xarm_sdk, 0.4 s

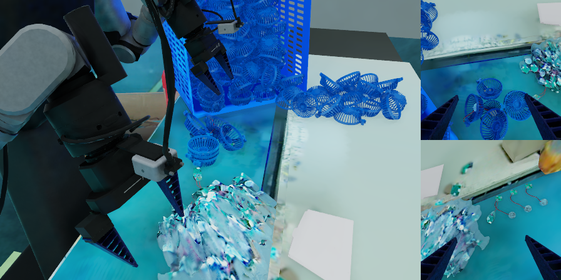R 367 -297 199, 52 -13 -85, -35 -94 -7, 103. L 361 224 210, 60 -8 -80, -13 -99 0, 103. Camera 523 -622 599, -19 81 -55, 97 23 0
right.set_servo_cartesian([366.5, -297.1, 198.5, -175.4, -31.9, -22.7])
right.set_gripper_position(850)
left.set_servo_cartesian([360.6, 223.7, 209.5, -179.7, -37.1, -7.9])
left.set_gripper_position(850)

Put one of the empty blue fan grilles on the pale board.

right.set_servo_cartesian([366.6, -297.1, 198.4, -175.3, -32.0, -22.8])
left.set_servo_cartesian([351.5, 226.3, 181.3, -186.0, -33.7, 5.8])
